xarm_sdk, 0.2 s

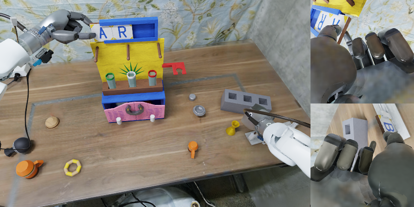R 395 -449 93, 5 -71 -70, -100 -7 0, 24, tips -52 -143 235, -50 -176 235, -22 -139 139, -2 -145 133, 13 -153 127. L 691 103 401, -6 -86 -50, 100 -7 1, 6, tips -47 162 213, -48 178 214, -21 150 135, -3 156 125, 14 163 110. Camera 108 26 793, 57 -12 -82, -20 -98 0
right.set_servo_cartesian([395.4, -449.2, 93.0, 179.9, -45.3, -86.1])
right.set_gripper_position(213)
right.move_thumb(-51.9, -143.1, 234.5)
right.move_index(-50.1, -175.6, 234.5)
right.move_middle(-21.6, -139.5, 139.5)
right.move_ring(-1.9, -144.7, 133.5)
right.move_little(12.7, -153.3, 126.5)
left.set_servo_cartesian([691.2, 102.9, 400.5, 178.8, 60.0, 84.9])
left.set_gripper_position(51)
left.move_thumb(-47.1, 161.8, 213.2)
left.move_index(-47.8, 177.7, 213.7)
left.move_middle(-20.6, 150.5, 135.3)
left.move_ring(-2.9, 156.5, 125.5)
left.move_little(14.2, 163.4, 110.0)

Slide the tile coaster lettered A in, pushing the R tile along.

right.set_servo_cartesian([395.6, -449.2, 93.2, 179.9, -45.3, -86.1])
right.set_gripper_position(234)
right.move_index(-50.0, -175.3, 234.5)
left.set_servo_cartesian([690.3, 96.4, 400.6, 178.8, 60.0, 84.7])
left.set_gripper_position(0)
left.move_thumb(-47.2, 161.4, 213.4)
left.move_index(-47.9, 177.9, 213.8)
left.move_ring(-2.9, 156.4, 125.6)
